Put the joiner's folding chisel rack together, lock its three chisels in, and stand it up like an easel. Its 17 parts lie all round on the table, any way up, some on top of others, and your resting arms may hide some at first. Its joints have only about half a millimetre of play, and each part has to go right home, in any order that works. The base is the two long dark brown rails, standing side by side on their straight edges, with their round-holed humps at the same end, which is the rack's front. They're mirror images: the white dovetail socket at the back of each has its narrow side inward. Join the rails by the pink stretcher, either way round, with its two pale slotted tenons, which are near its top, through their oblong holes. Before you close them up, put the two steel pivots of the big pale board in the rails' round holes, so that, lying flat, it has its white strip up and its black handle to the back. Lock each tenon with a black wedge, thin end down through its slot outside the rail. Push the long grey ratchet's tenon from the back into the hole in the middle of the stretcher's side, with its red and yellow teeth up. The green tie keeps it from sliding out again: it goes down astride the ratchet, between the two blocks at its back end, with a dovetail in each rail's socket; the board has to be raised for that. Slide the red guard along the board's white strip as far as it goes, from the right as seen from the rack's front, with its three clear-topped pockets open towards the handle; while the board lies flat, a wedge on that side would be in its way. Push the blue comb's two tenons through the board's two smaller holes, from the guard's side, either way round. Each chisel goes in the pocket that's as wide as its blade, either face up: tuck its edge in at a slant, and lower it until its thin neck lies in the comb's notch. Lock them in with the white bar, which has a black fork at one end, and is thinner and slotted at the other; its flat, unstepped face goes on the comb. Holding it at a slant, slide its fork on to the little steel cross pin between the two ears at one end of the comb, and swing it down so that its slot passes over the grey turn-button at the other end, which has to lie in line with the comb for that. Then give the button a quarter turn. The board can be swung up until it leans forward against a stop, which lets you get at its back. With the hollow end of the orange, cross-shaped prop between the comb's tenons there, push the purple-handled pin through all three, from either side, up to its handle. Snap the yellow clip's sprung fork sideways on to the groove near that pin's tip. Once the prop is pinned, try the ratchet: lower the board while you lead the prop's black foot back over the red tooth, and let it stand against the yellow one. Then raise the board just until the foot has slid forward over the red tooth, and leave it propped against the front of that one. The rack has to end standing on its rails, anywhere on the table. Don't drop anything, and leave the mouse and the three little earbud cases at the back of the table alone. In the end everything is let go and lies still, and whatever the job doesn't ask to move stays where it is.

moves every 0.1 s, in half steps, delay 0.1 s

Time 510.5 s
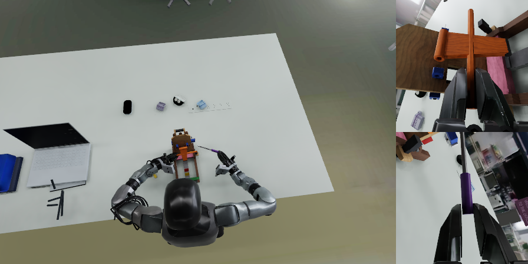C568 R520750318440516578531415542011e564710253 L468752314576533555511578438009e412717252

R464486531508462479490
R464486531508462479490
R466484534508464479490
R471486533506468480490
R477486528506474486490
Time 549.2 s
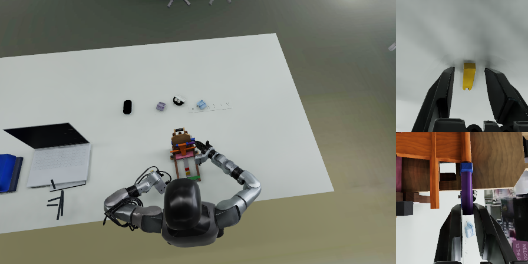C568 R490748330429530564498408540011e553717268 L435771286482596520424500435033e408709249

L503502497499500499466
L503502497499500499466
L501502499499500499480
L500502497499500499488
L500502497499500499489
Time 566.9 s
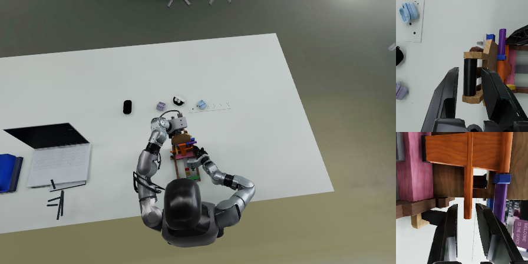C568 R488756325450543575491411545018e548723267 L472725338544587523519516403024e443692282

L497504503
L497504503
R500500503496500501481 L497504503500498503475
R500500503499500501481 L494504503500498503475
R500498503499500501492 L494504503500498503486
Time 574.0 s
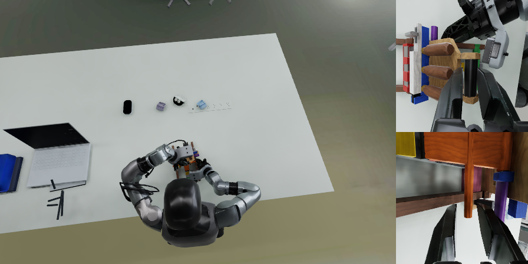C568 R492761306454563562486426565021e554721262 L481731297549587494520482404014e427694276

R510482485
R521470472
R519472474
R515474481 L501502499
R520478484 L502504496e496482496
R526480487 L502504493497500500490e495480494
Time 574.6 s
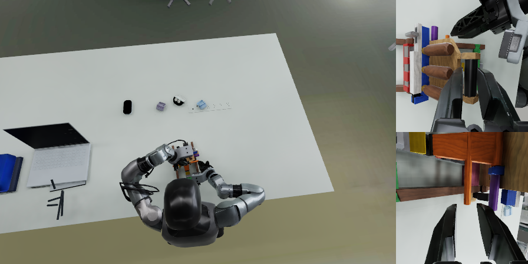C568 R498757302454564562485426566021e558718260 L481731297549587495521483404014e427694276

R515482486 L503506492
R512486489 L503510489494502500490
R507492493 L502506496
R503496494 L502508493497500500490
Re502506487 L503512489494500500490
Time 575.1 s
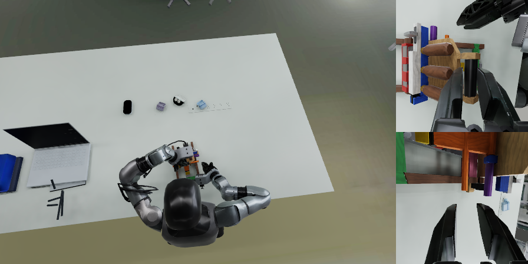C568 R500754300453563562486425565021e561714257 L481732296549587494520481404014e426692275

Re502508487 L503510489e497490497
L503508492e496488496
R501498504 L505512487496502498490
L503512486
L502506493
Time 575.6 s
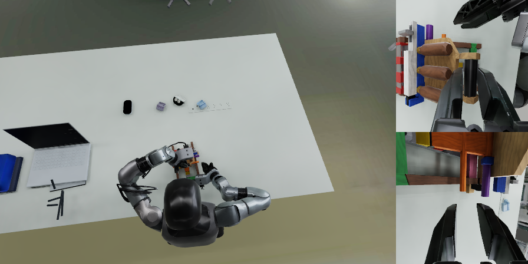C568 R500754300453563562486425565021e561715256 L481733294549587492520480404014e426691275

L502506493
L503506494497500500514
L502506493496500501508
L500506494496500501505
L500506494
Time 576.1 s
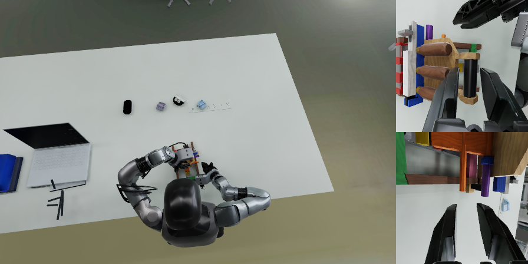C568 R500754300453563562486425565021e561715256 L481733294550586493521480404023e425691275

L502504496
L502504496
L502504496499502501510
L502504496499502501510
L502504496499502501506
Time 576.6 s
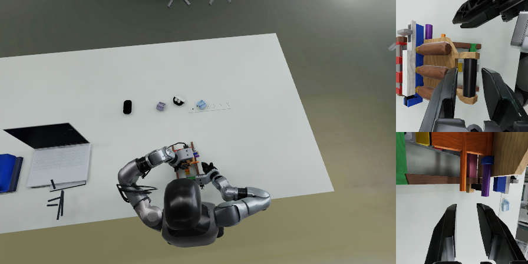C568 R500754300453563562486426565021e561715256 L481734294550587492521480404031e426691275

L502504496
L502504496
L500504497
hold
hold
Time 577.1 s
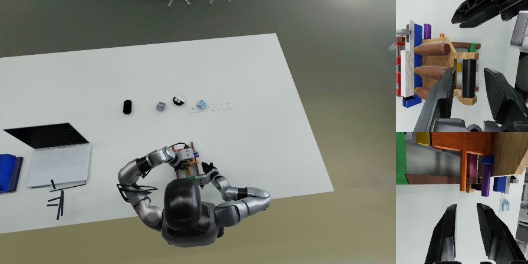C568 R500754300453563562486426565021e561715256 L481734293549587491520479404032e426692275

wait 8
L500500500499500499488
L499502501496498498488
L500500500496498498473
L500500503499500499478
L501498499499500499486
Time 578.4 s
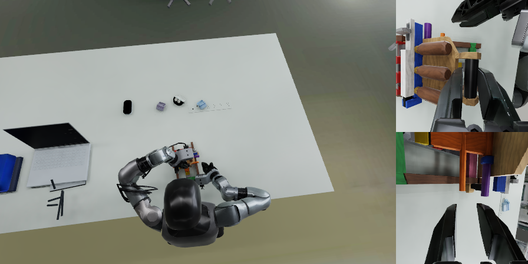C568 R500754300453563562486426565021e561715256 L481734294549587491521478405015e426692275

L501498499499500499486
L501498499499500499486
L500490508503500500490
L497484517
L495478524506500500490
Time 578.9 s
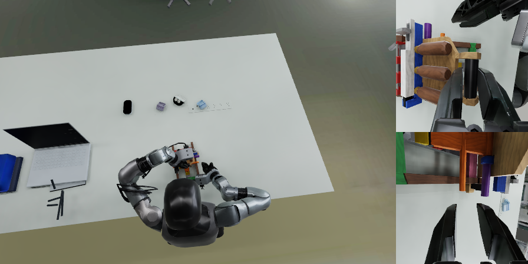C568 R500754300453563562486426565021e561715256 L481734294549587491521478405015e426691275

L493476528508500500490
L493476531510500502490
L495476532510500502490
L495480530507500502490
L495484524506500500490
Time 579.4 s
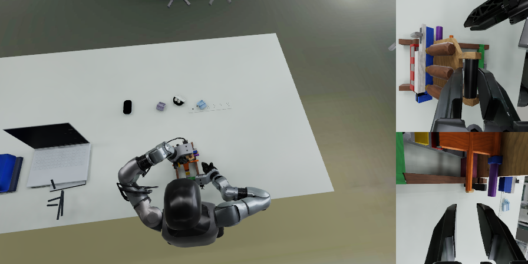C568 R500754300453563562486426565021e561715256 L480729300548588495521484404015e427688275

L495488518
L497488517506498500490
L498488518506498500490
L497488520506500500490
L495488518506500500490
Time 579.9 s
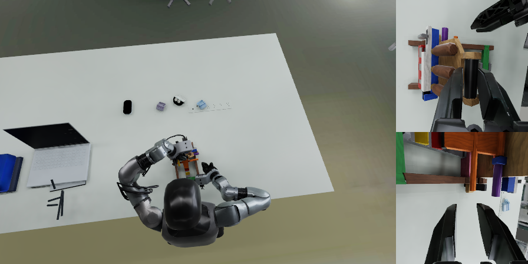C568 R500754300453563562486426565021e561715256 L479728303548588497521485403015e428687276

L497490514
L498494510
L500494506
L500494506
L500494506
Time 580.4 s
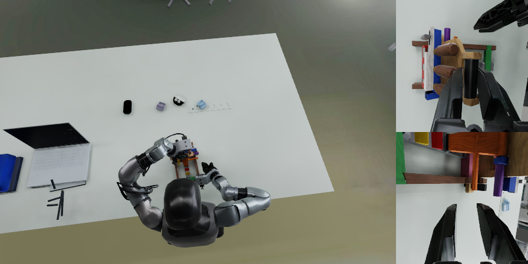C568 R500754300453563562486426565021e561715256 L479727304548588498521486403015e428686276

L500494506
L500494506
L500496506
L500496503
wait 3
L502500496
L503502492499500499490
L503504486
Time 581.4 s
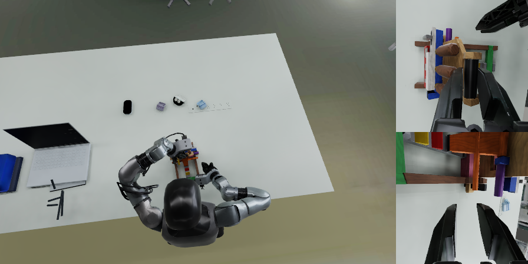C568 R500754300453563562486426565021e561715256 L479727305547588499521488403015e428686276

L505508482494500497490
L505508482493500498490
L505508482493500498490
L503508483494500497490
L503510480493500498490
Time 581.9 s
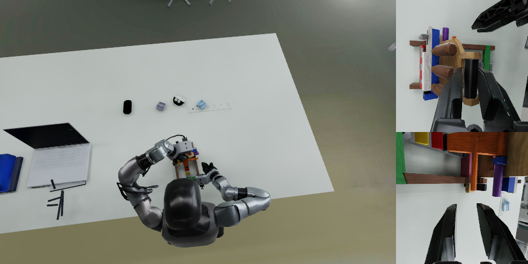C568 R500754300453563562486426565021e561715256 L480729302548588497521486403015e428687275

L502506487
L503504492
L502502493497500500514
L502502493497500500508
L500502494496500498505
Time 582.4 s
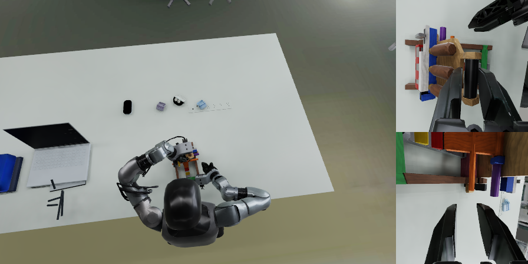C568 R500754300453563562486426565021e561715256 L480729301548588497521485403023e427688275

L502504496
L502504496
L502504496
L502504496499500499510
L502504496499500499510
L500502494497502500506
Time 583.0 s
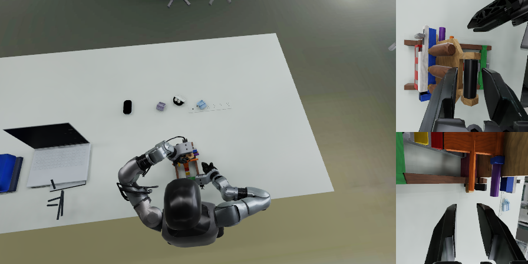C568 R500754300453563562486426565021e561715256 L480729301548588497521485403031e427688275

L500502494
L500504497
L500504497
L489484500
L477464502
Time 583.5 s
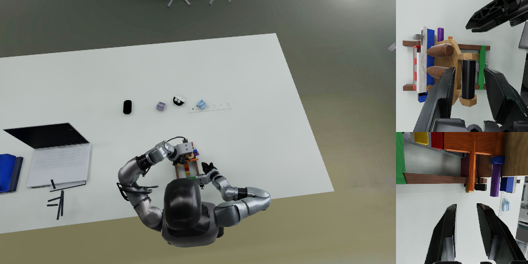C568 R500754300453563562486426565021e561715256 L480728300549587495520484403032e427686275

L462456503
L453458500
L443460498
L442460497
L459478497
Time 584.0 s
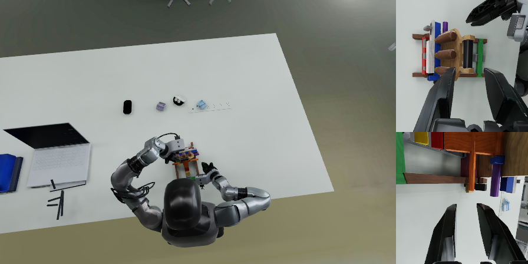C568 R500754300453563562486426565021e561715256 L470716300549587496520484403032e423681270

L482496498
L494506500
L496506501
L497506500
L497506500
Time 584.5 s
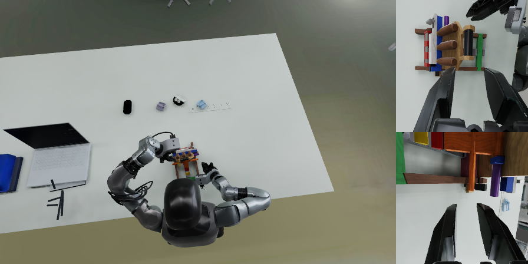C568 R500754300453563562486426565021e561715256 L468715300548587496520484403032e422679268

L497506500
L497506500
L497506500
L497506500
L497504500
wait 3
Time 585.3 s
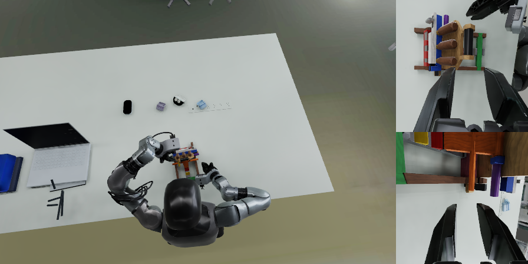C568 R500754300453563562486426565021e561715256 L468716300548587495520484403032e422679268

hold
hold
hold
hold
hold
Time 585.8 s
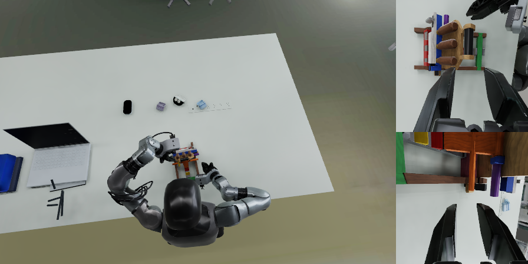C568 R500754300453563562486426565021e561715256 L468716300548587495520484403032e422679268

hold
hold
hold
hold
hold
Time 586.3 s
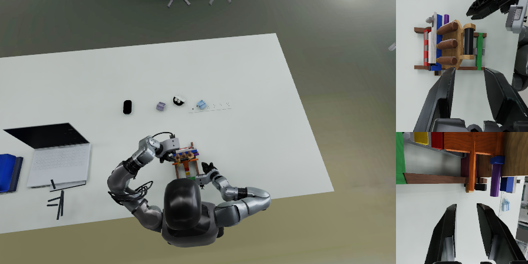C568 R500754300453563562486426565021e561715256 L468716300548587495520484404032e422679268

done
